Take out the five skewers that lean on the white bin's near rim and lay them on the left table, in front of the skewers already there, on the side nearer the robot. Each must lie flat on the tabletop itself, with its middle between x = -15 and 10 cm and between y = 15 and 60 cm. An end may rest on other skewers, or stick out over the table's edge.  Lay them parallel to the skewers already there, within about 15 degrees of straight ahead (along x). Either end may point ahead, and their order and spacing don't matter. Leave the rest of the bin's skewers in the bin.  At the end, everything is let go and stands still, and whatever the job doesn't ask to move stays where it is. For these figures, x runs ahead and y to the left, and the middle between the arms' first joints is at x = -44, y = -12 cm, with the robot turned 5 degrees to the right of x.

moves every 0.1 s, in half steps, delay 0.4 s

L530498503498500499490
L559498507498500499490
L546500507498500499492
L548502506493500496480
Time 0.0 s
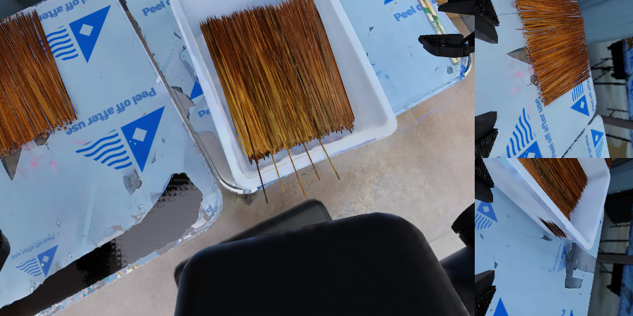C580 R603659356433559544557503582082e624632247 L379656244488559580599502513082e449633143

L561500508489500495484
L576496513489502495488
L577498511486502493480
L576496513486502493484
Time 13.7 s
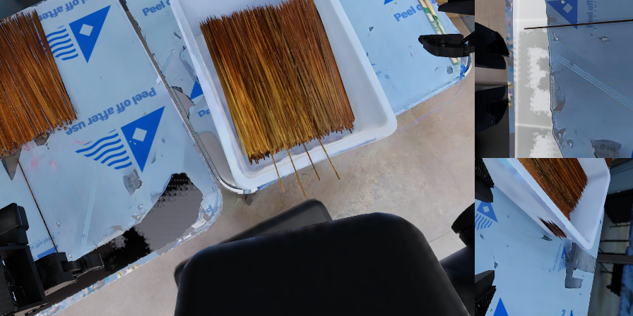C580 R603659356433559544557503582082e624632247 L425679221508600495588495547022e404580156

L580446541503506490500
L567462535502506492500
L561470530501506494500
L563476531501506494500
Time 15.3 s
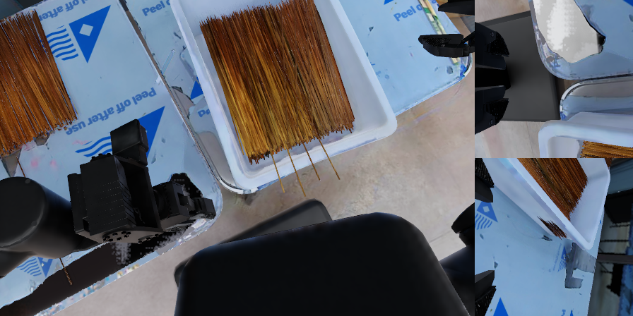C580 R603659356433559544557503582082e624632247 L486657248530595492590474535022e401582202

L550498520500502496500
L560500527500502496500e533532552
L568500529498504495500e540540555
L552498521
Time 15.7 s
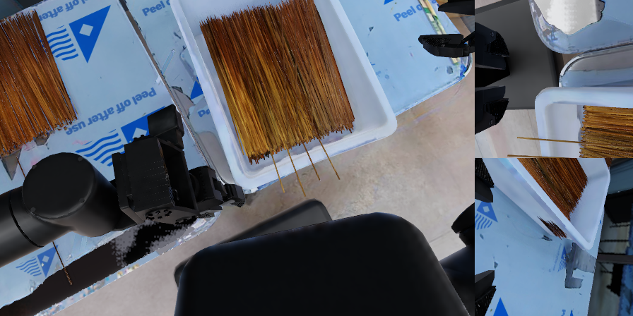C580 R603659356433559544557503582082e624632247 L499657254533594491590471533022e406584215

L542498518
L539498517
L535498515e526534524
L528498511e522538515
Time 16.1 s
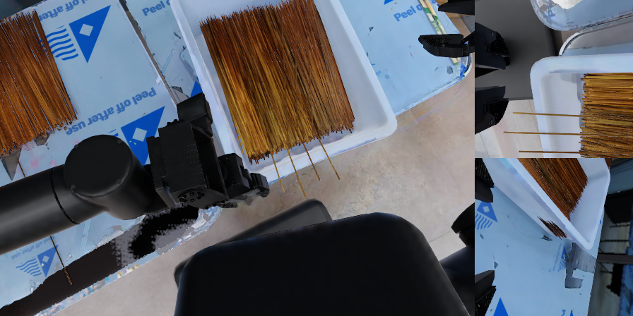C580 R603659356433559544557503582082e624632247 L510657259536593490590469531022e412589225

L526500511
L522498511
L515498510
L512498508e512520503
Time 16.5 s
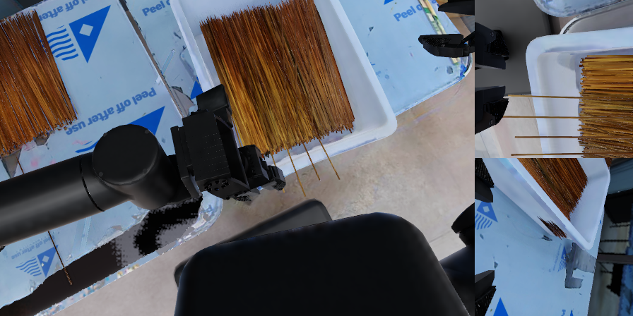C580 R603659356433559544557503582082e624632247 L517658262536593490590469531022e417593231

L510498507e511524501
L515498505
L514498507
L508498506
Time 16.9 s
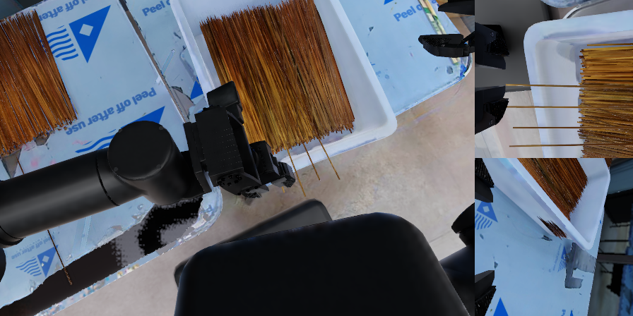C580 R603659356433559544557503582082e624632247 L521658263536593490590469531022e420596233

L503498504
hold
hold
hold
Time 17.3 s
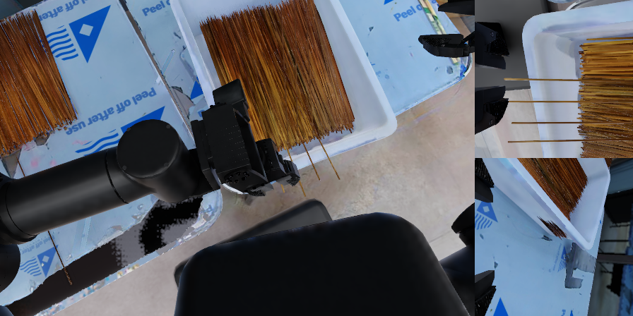C580 R603659356433559544557503582082e624632247 L523658264536593489590469531022e422599234

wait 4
L507520499
L517542497
L518548491
L513540491
L507522495500500500477
L504508495500500500477
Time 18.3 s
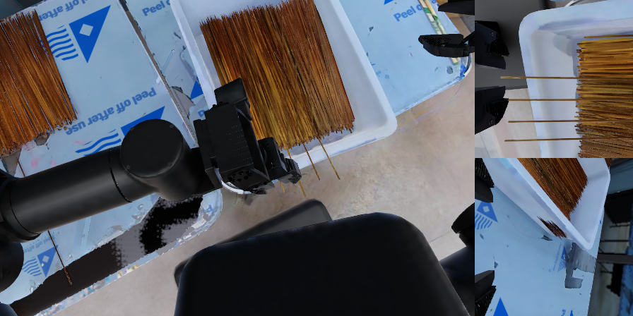C580 R603659356433559544557503582082e624632247 L524660265536593491590468531022e423600235

L502502496500500500484
hold
hold
hold
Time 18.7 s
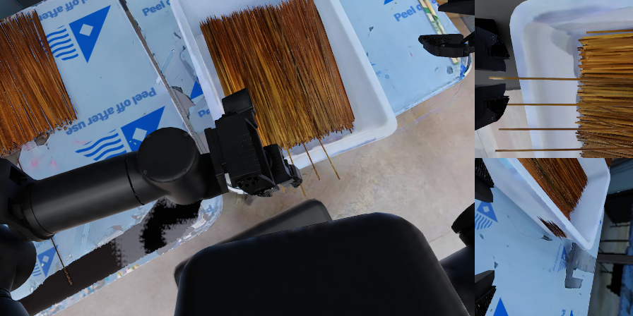C580 R603659356433559544557503582082e624632247 L526666264536593490590469531009e424603235

L487482500506502501498
L473462500512502503498
L461444507520500505498e465474476
L457438510526498506498e462466473
L474460507516498503498
L490484506
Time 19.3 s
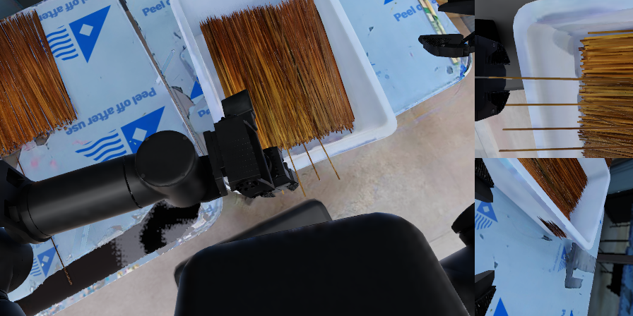C580 R603659356433559544557503582082e624632247 L525664263535593492590468530002e423602234

L496498503
L496498503
L496498503
hold
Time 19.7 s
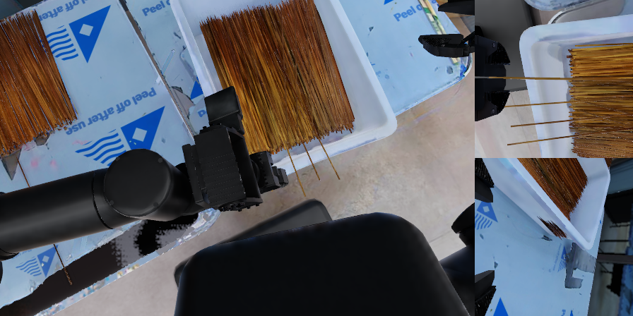C580 R603659356433559544557503582082e624632247 L519656264533594503591468527002e418597230

hold
L479498492
L460500482
L443504474
L439506470499498502498
L434506470
L435512468498498504498e464474438
L435518468497496505498e468474438
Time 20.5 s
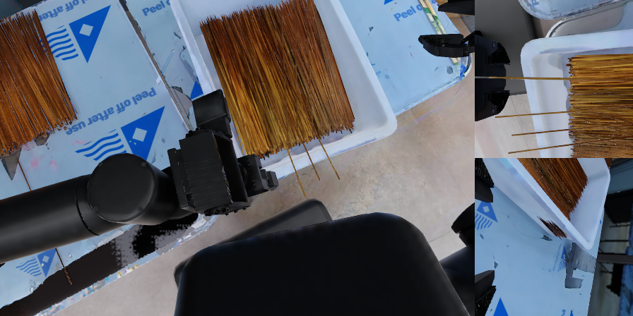C580 R603659356433559544557503582082e624632247 L513656262532595504591468527002e414595225

L435518468499496506498
L437520469499496506498
L437524469497496505498
L437524469497494505498
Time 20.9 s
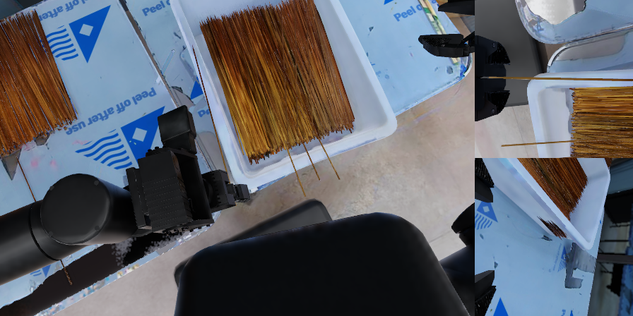C580 R603659356433559544557503582082e624632247 L500657256530595503591470529002e406592212

L439526470497494505498
L440528468497496505498
L440530468497494505498
L439532470496494507498
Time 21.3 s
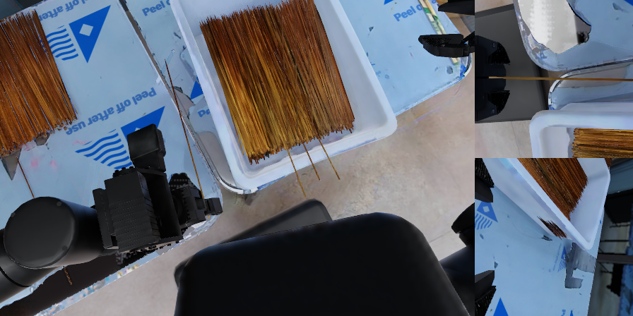C580 R603659356433559544557503582082e624632247 L487661251526597503591474531002e401589199

L440532468496494507498e498484450
L440530468496494507498
L437530469496494507498
L438530472497494505498
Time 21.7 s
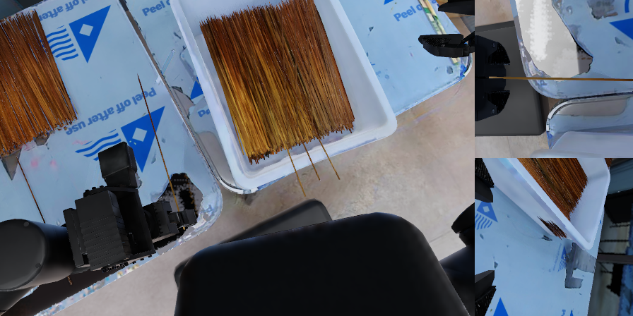C580 R603659356433559544557503582082e624632247 L474666245521598503591479535002e400587187

L439530470497494505498
L438530467496494507498
L440530468496494507498
L440530468496494507498
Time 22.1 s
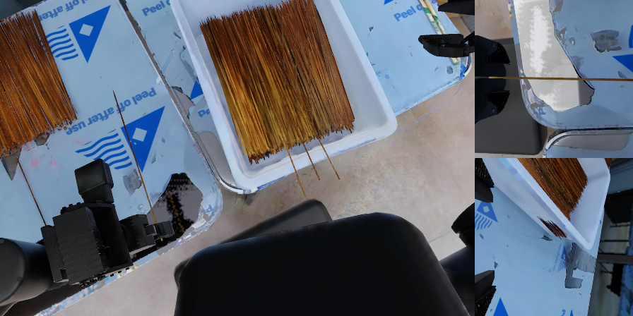C580 R603659356433559544557503582082e624632247 L463671239517599502591484538002e400585178

L440532468497494505498
L440532468496494505498
L439530466495494506498
L440530468497494505498
